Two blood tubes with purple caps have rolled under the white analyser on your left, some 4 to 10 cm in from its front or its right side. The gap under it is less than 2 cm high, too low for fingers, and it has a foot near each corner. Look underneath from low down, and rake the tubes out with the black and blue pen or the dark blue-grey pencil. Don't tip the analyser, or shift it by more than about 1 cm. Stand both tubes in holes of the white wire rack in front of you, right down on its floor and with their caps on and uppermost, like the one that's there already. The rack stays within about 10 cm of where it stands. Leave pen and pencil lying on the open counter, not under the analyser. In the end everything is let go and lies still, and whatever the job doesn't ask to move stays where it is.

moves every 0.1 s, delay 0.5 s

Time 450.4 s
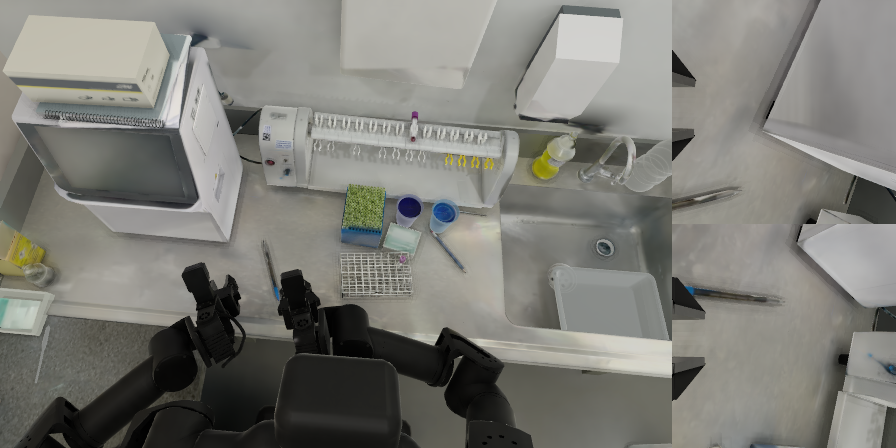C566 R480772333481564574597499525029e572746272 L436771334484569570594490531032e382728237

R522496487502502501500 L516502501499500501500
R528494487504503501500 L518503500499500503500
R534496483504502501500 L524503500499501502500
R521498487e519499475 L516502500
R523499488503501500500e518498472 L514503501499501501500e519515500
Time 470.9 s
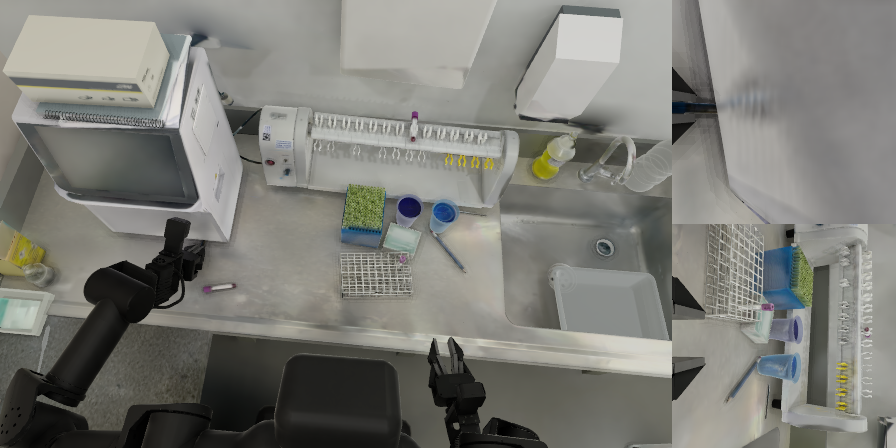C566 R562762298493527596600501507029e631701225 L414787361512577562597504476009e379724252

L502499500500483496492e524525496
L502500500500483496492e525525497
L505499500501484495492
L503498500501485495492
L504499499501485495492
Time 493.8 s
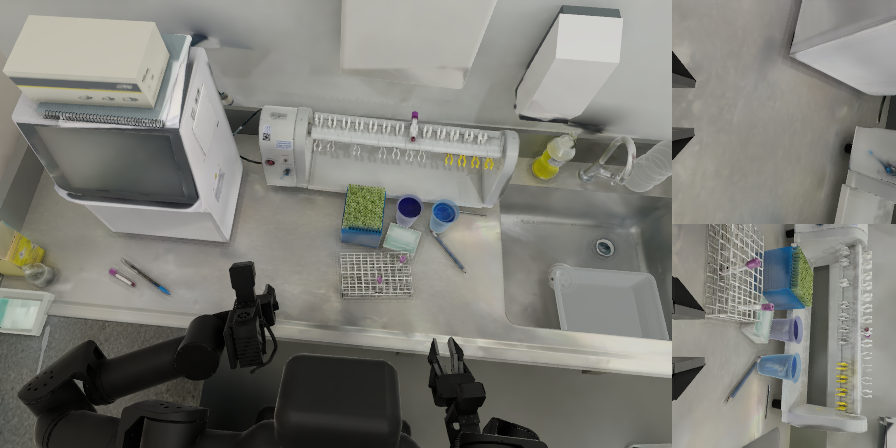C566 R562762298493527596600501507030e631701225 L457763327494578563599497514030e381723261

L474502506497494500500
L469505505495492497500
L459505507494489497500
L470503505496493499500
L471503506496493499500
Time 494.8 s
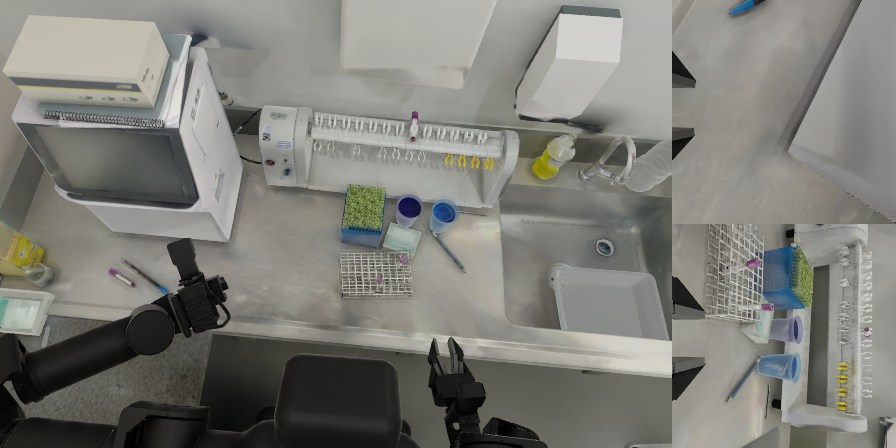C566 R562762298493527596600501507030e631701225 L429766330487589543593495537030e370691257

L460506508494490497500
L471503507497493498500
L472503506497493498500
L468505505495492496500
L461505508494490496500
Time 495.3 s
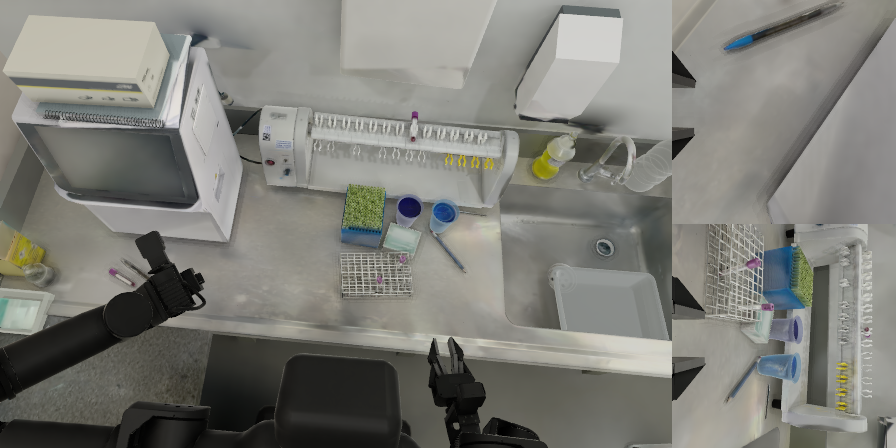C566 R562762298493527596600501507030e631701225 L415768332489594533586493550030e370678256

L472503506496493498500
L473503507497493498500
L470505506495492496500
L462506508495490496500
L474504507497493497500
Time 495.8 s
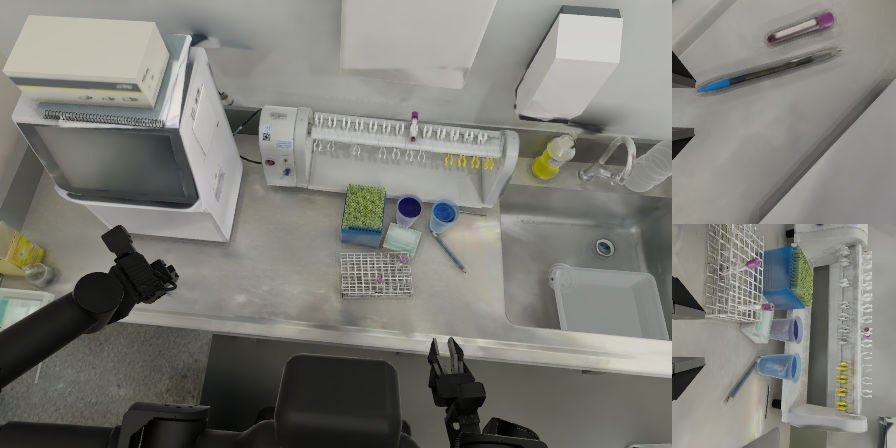C566 R562762298493527596600501507030e631701225 L399771334491597522578493562030e370674256

L474505507496493497500
L471507507495491496500
L465508510495489496500
L480505507497494497500
L486505511499495496500
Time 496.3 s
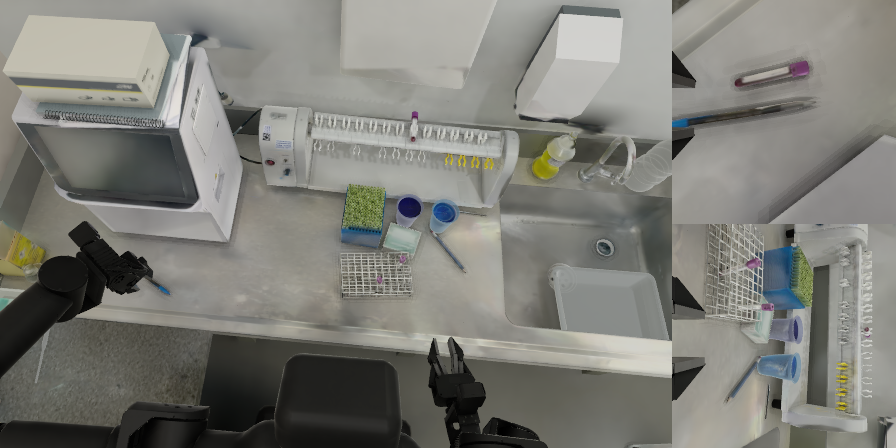C566 R562762298493527596600501507030e631701225 L384773336494599513569494573030e370679256

L484507512498494497500
L484508514498493497500
L489505513499495497500
L491503512500496497500
L492503509500497498500
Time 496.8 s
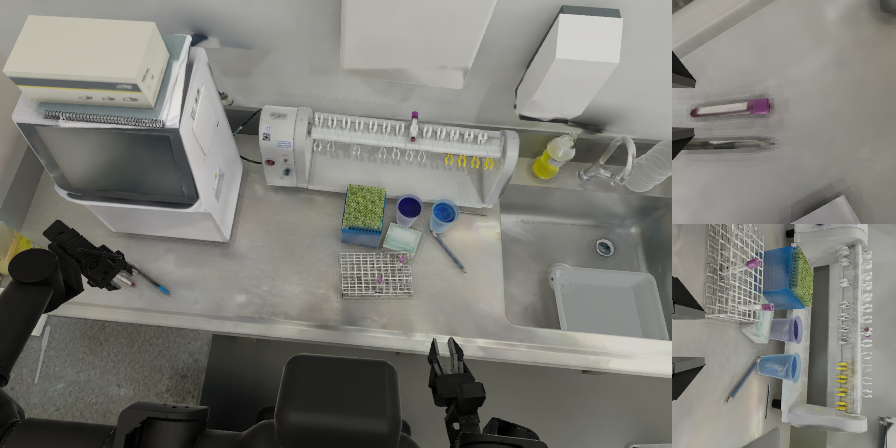C566 R562762298493527596600501507030e631701225 L371776338499600504559498581030e370692259

L495503507499497499500
L496503506
L496503506500498499500
L495504506499498498500
L495504506
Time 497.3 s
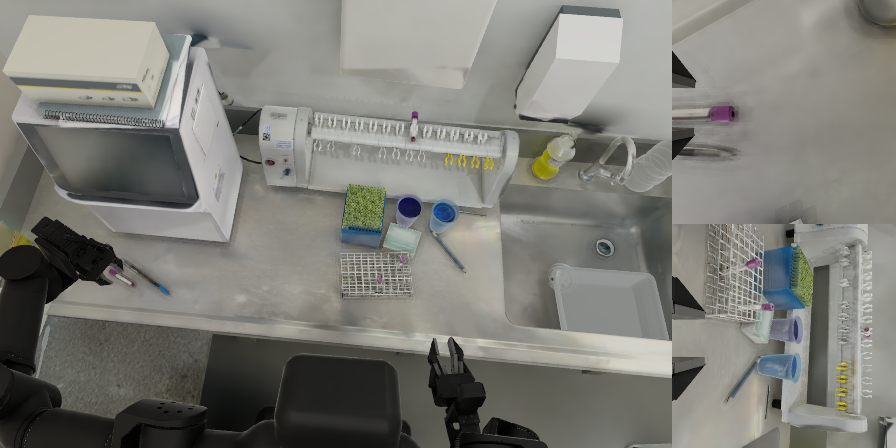C566 R562762298493527596600501507030e631701225 L364780342502600500553499585030e374705264

L498502506e503497509
L499500503e499494503
L497499500
hold
hold
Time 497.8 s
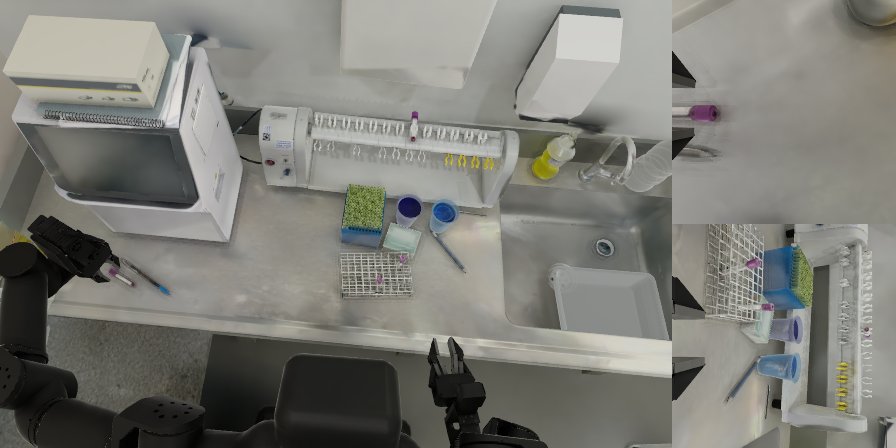C566 R562762298493527596600501507030e631701225 L362781344504600498550500586030e377709269

hold
L501506499500499500500
L502511499
L502513497
L502511497
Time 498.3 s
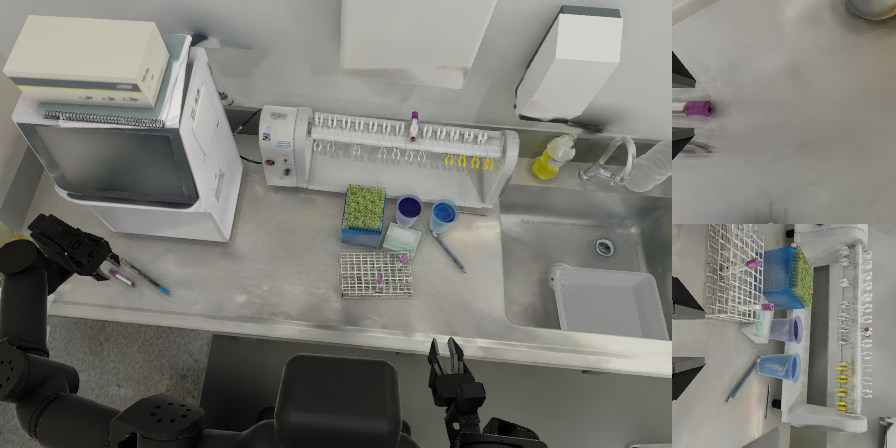C566 R562762298493527596600501507030e631701225 L361782345505600498550500587030e378708271

L501509497
L501509498
L501509499
L500509499
L500506499
L500503500500500500470
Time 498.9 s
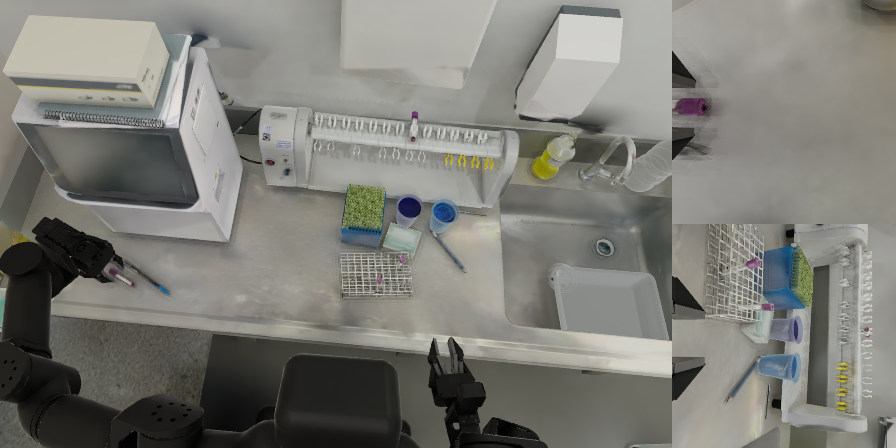C566 R562762298493527596600501507030e631701225 L362785345505600498549499587030e378709271

L500501500500500500470e499495501
L500501500499500500481e499495501
L500501499499500501487
L500501499500500500487
L500501499500500500487
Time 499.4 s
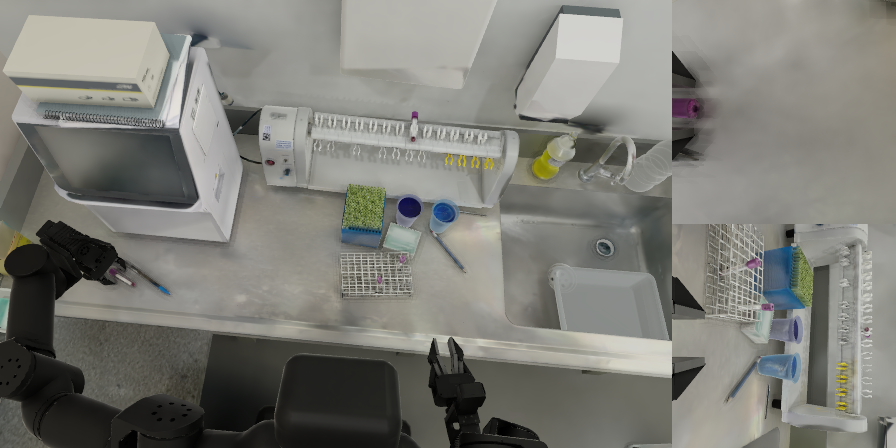C566 R562762298493527596600501507030e631701225 L362789344505600498549499587025e379710272

hold
hold
hold
hold
L503486496504506503490
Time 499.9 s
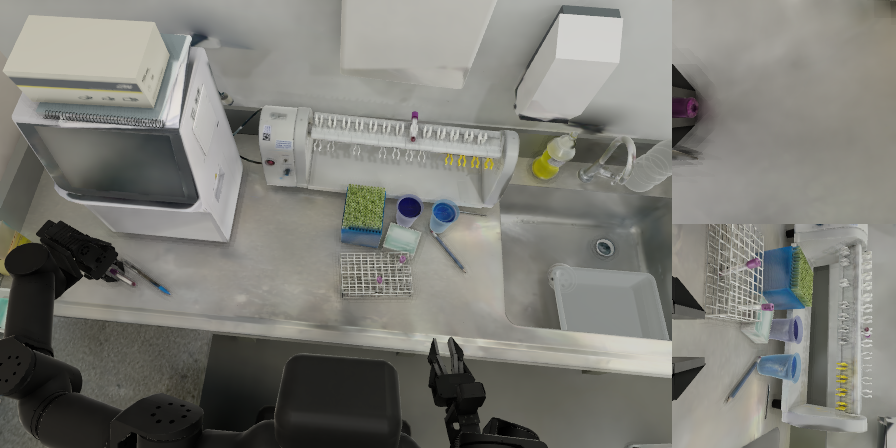C566 R562762298493527596600501507030e631701225 L362789344505600498549499587014e379709272

L507471493509512505490
L516470491510514507490
L525479489508513507490
L524489490505510505490
L523492491504509505490
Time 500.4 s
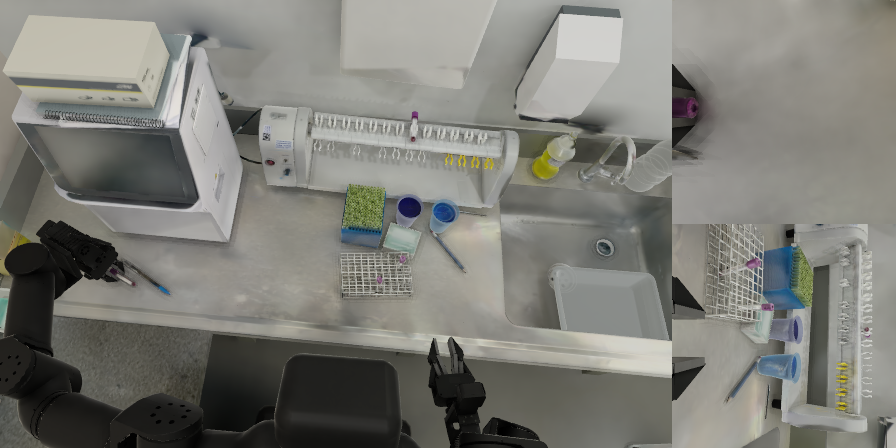C566 R562762298493527596600501507030e631701225 L363788344504600499550499587014e378707271

L529492493506510505490
L531492493506510504490
L530492492506510505490
L533492494507511505490
L534492494506511504490
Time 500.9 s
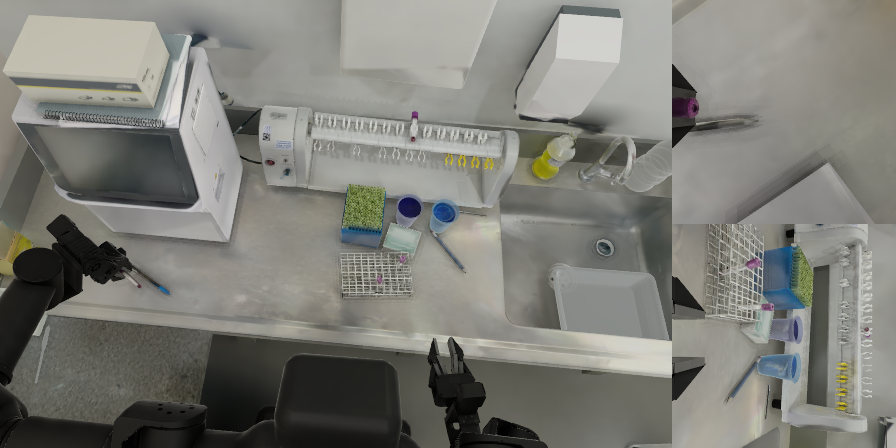C566 R562762298493527596600501507030e631701225 L373777343496599515566492574014e370690258

L534492494506510504490
L535490494508511504490
L534491494507511504490e501488499
L533491494507510504490
L536491494507510504490
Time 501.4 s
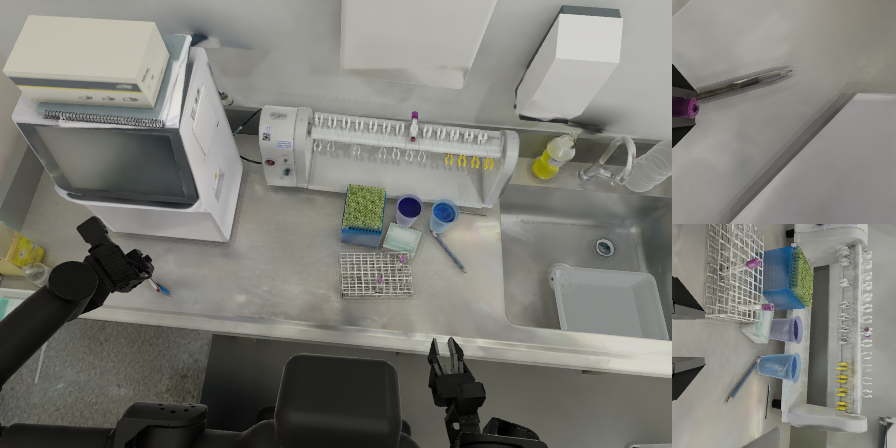C566 R562762298493527596600501507030e631701225 L388773341491596528579490560014e369680255

L535492493506510504490
L535492494506510504490
L537491495507511504490
L536492495507510503490
L536492494507510503490
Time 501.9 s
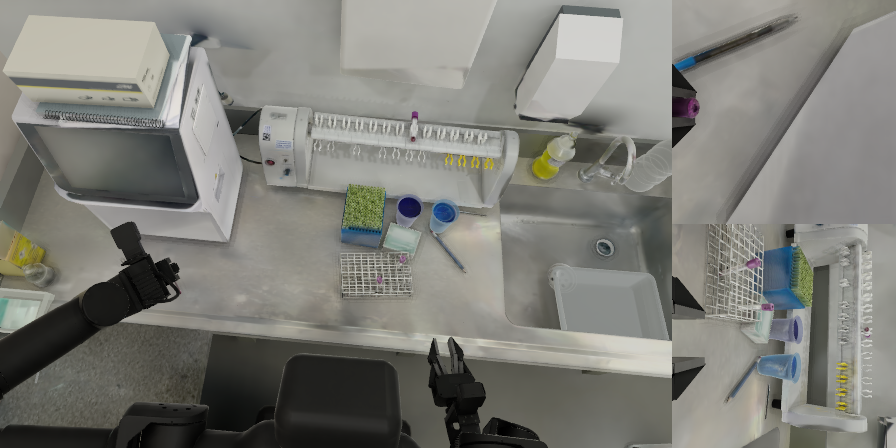C566 R562762298493527596600501507030e631701225 L404768340489590542590491544014e370676254

L537491494507511503490
L534492495506510502490
L534493496507509502490
L537493496508509501490
L540494495507509500490
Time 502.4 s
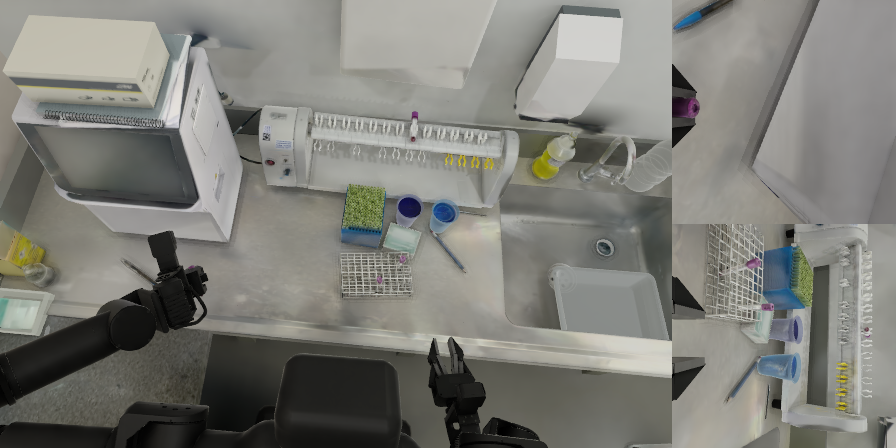C566 R562762298493527596600501507030e631701225 L421764338489583555596496526014e369681255

L539496496508508499490
L541497497509508498490
L541499495509508497490
L529499496506505497490
L528500495505505497490e510531498
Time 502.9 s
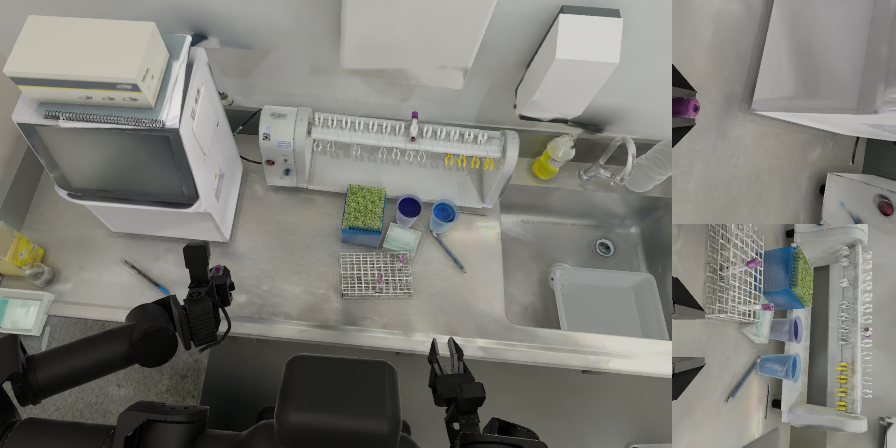C566 R562762298493527596600501507030e631701225 L437760337494574567600499509014e370693257

L533497498508506498490e514537497
L539498496508507497490
L528500496505505497490
L528499497506505498490
L533497499509506498490
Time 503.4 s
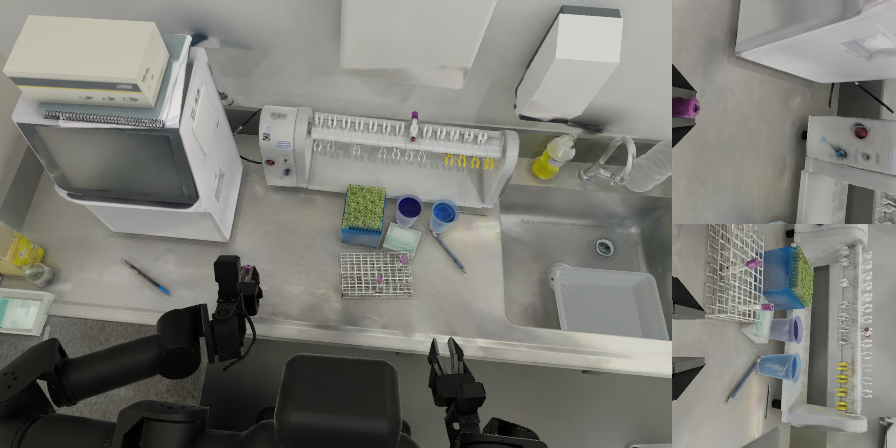C566 R562762298493527596600501507030e631701225 L454758337504562578600497497014e374710259

L540498497509508497490
L527500498505505498490
L527499498505505498490
L533496499509506498490
L539498497509507497490e524527497
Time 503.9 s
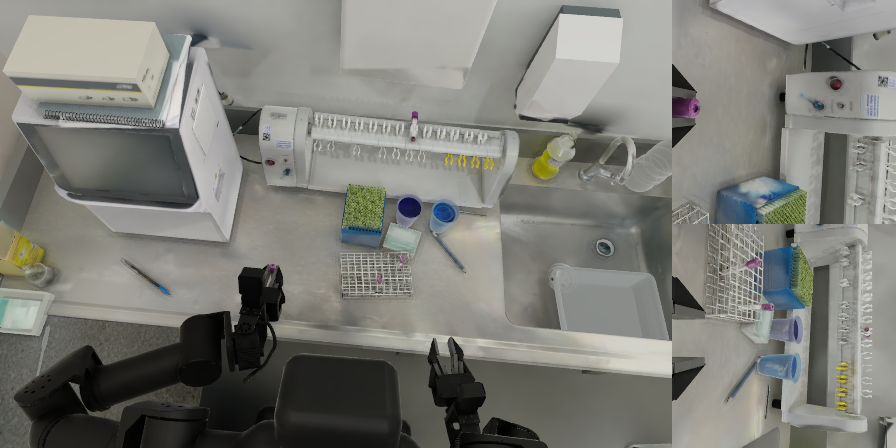C566 R562762298493527596600501507030e631701225 L469756337513550586599496487014e381724259

L527500497505505498490e517518496
L527501497505505498490
L533499498509507498490
L539499497509507498490
L524500498505504498490
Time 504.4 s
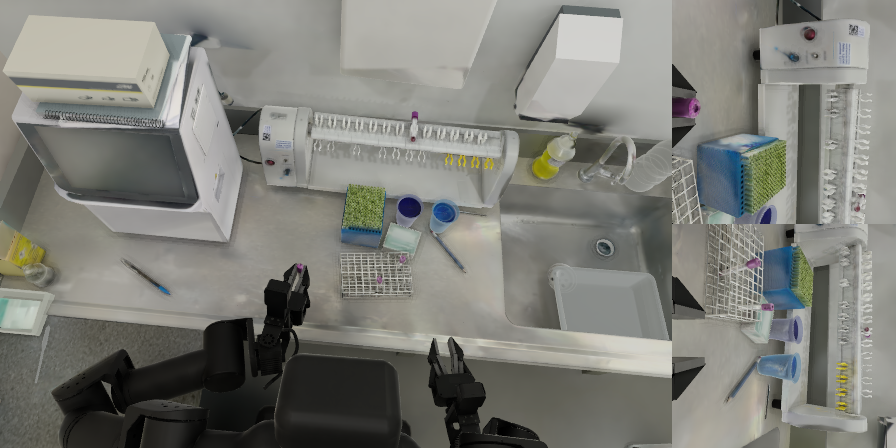C566 R562762298493527596600501507030e631701225 L485754337523536590597496476014e390735259

L521502499504504498490
L521504500506504499490
L522506499505505499490
L519505499504504499490
L514503500504503499490e511507497
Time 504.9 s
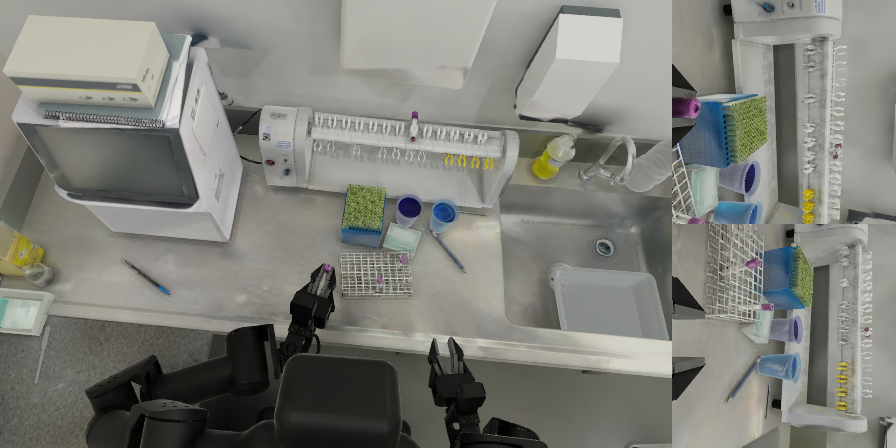C566 R562762298493527596600501507030e631701225 L500754337533523592594498467014e400744259

L512503499502502499490e508506496
L508504500501501499490
L507503500502502499490
L507504500
L507503500502502499490
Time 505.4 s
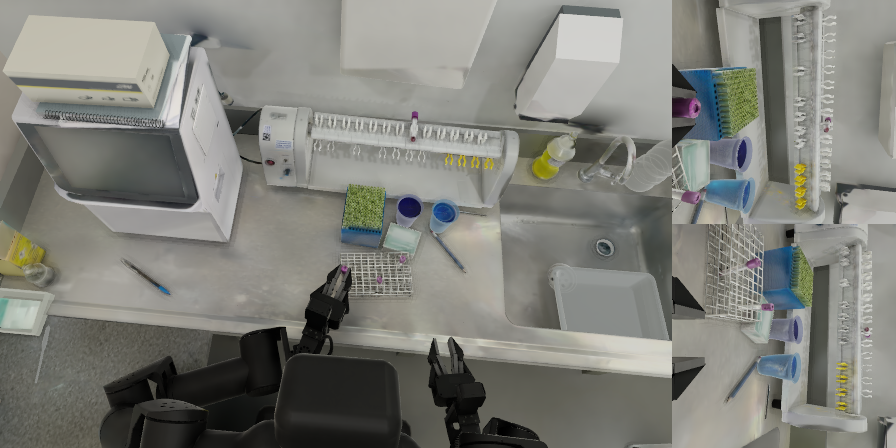C566 R562762298493527596600501507030e631701225 L509756337539514591592500461014e405748260

L508502500502502499490
L505503500
L503500499
L502499499
L502499499
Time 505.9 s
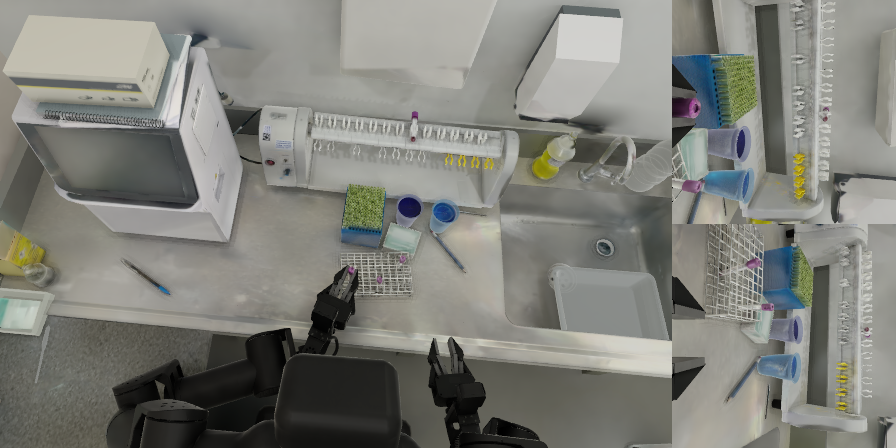C566 R562762298493527596600501507030e631701225 L513758337541511590591500459014e408750259

hold
hold
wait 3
L500503500
L499506500
L499506500
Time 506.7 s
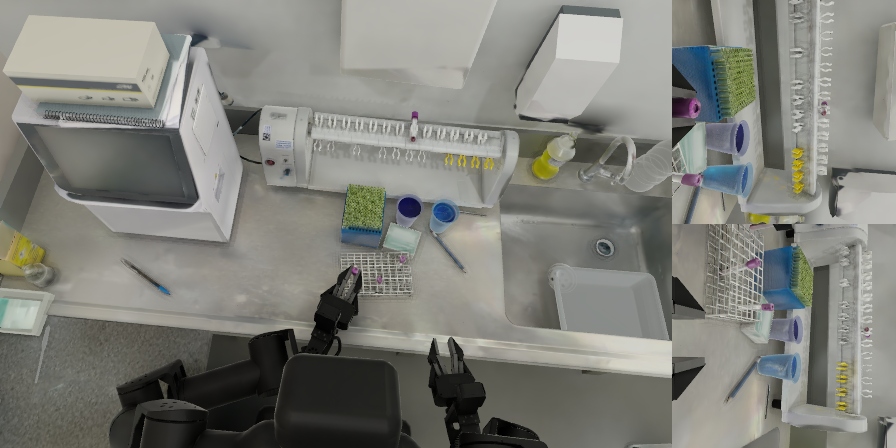C566 R562762298493527596600501507030e631701225 L514758337542509590590500457014e409750260

L499507499
L500507499
L500508499
L500507499
L500508499
L500507499
L500507499
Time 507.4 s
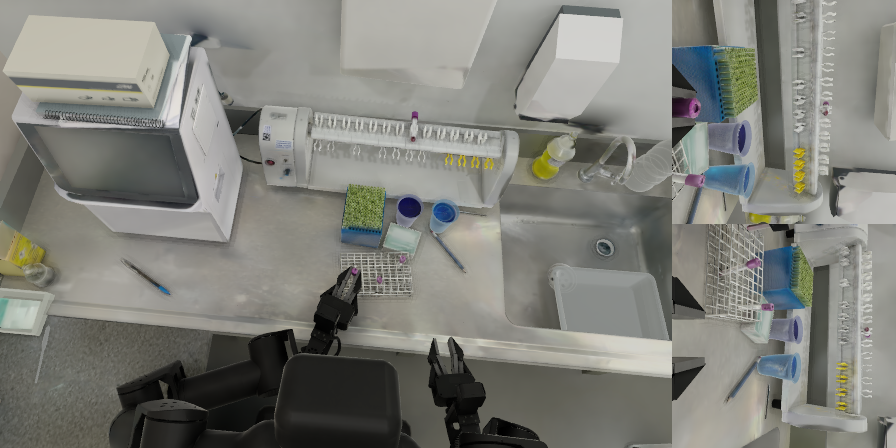C566 R562762298493527596600501507030e631701225 L514760337543509590590500457014e409750259

L500508500
L501507500
L501507499
L500507499
L500507499
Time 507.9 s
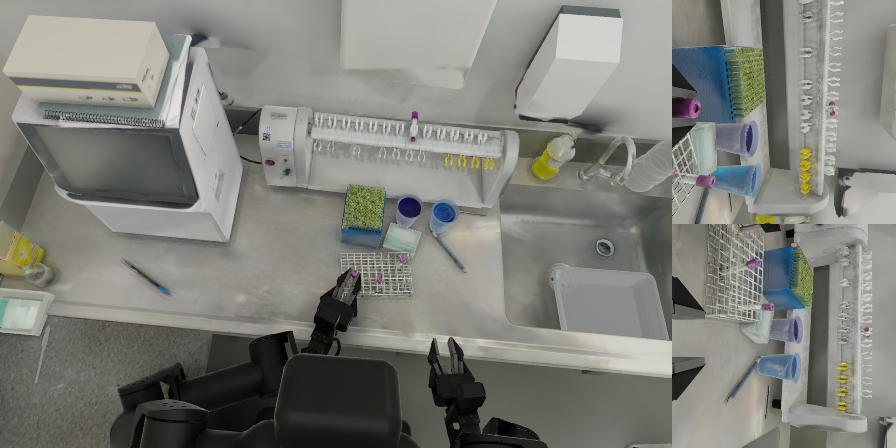C566 R562762298493527596600501507030e631701225 L514763337543509590590500457014e410751259

L500507499
L501508499
L500508499
L500507499
L500507499
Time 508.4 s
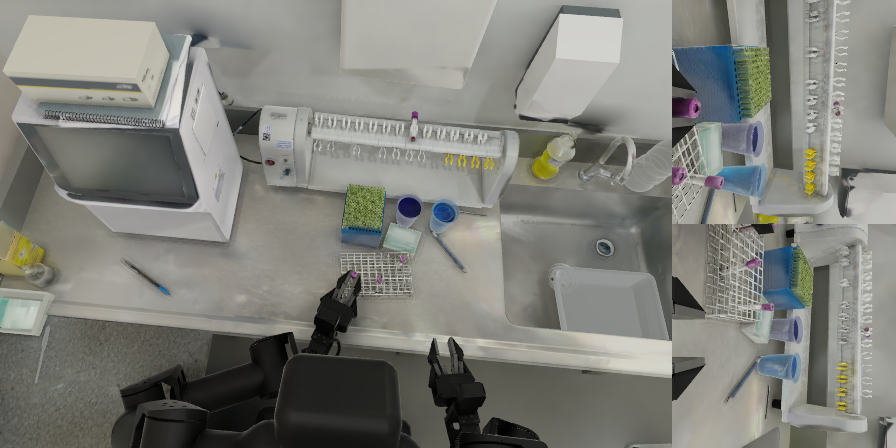C566 R562762298493527596600501507030e631701225 L514767337543509590590500457014e410751258

L500507499
L500508499
L501508499
L501507499
L500504499500500500517
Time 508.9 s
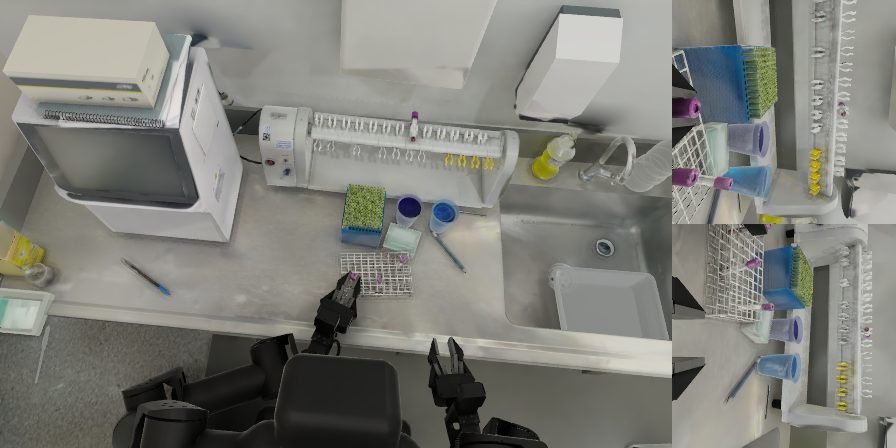C566 R562762298493527596600501507030e631701225 L514770337543509590590500457014e411752257

L500502500500500500517
L500501499500500500515
L500501499500500500505
hold
hold
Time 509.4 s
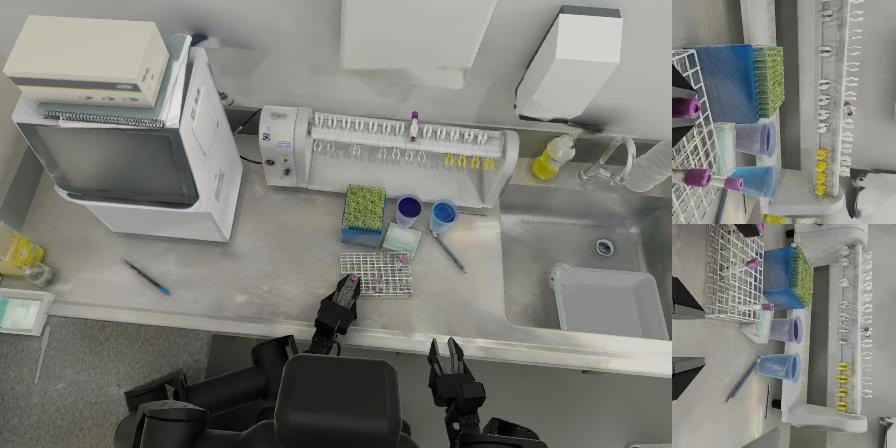C566 R562762298493527596600501507030e631701225 L514773337543509590590500457015e412752257

hold
hold
hold
hold
hold
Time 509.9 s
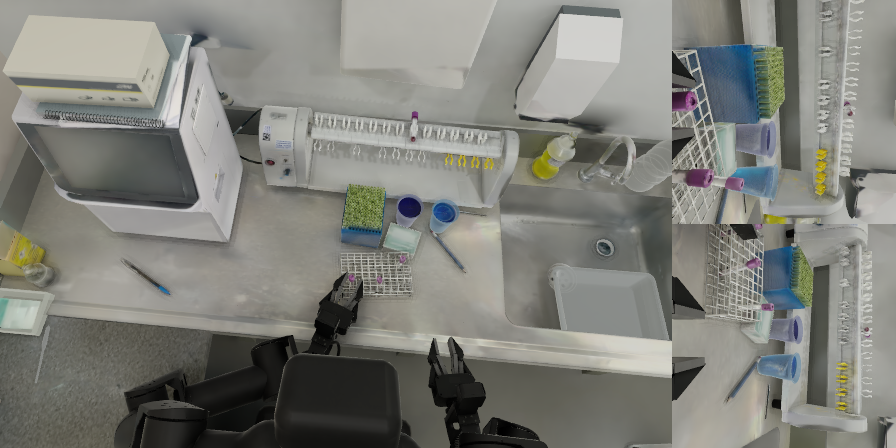C566 R562762298493527596600501507030e631701225 L514773337543509590590500457030e411752256

L496496492
L492492483
L487488476500500500540
L485486474500500500540
L483484473500500500529
L483485474499501500511
L484487477
L490493487e489494489
L489490484e488493488
L484485478
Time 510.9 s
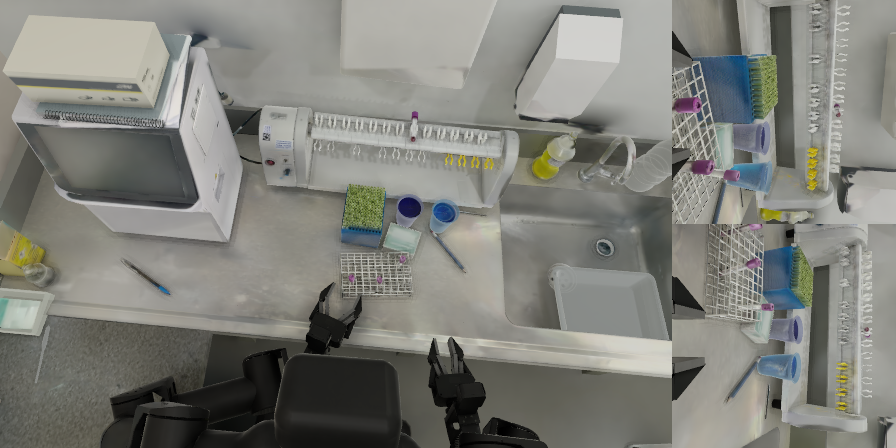C566 R562762298493527596600501507030e631701225 L509767328542508590591500458064e405749253

L486487481
L491493487
L495496494
L498499497
hold
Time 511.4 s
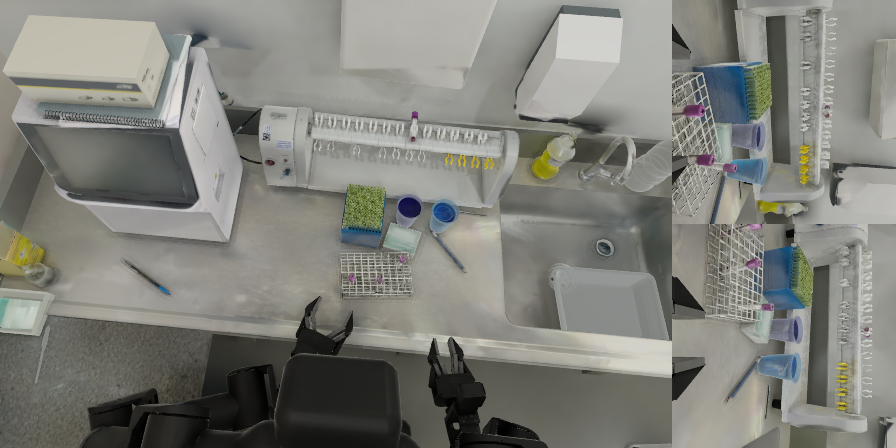C566 R562762298493527596600501507030e631701225 L503761318543508590590500457070e397745247

hold
hold
hold
hold
hold
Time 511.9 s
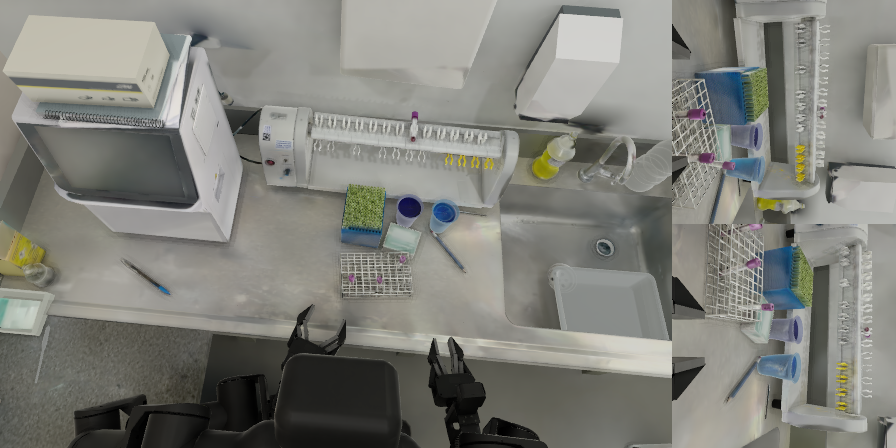C566 R562762298493527596600501507030e631701225 L500758313543509590590499457070e393741245

hold
hold
hold
hold
hold
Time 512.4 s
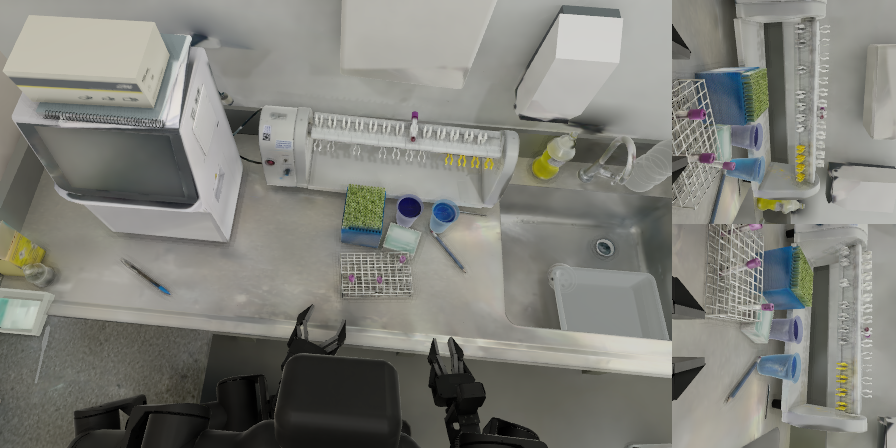C566 R562762298493527596600501507030e631701225 L500758313543509590590500457070e393741245

hold
hold
hold
hold
hold
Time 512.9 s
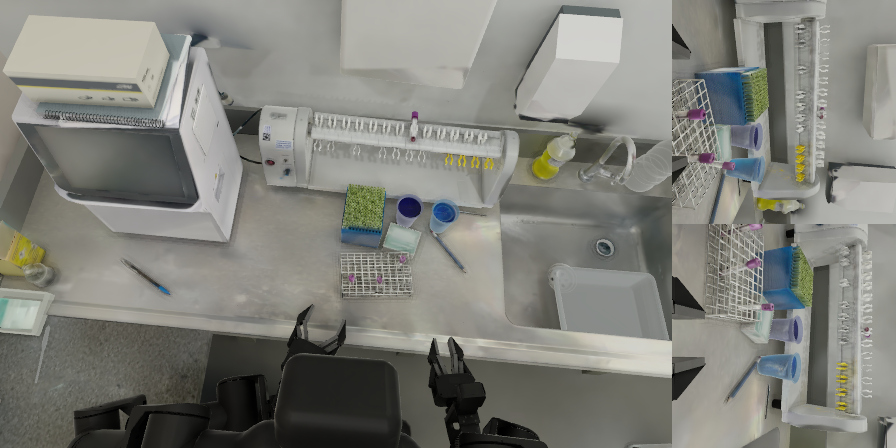C566 R562762298493527596600501507030e631701225 L500758313543509590590499457070e393741245

done
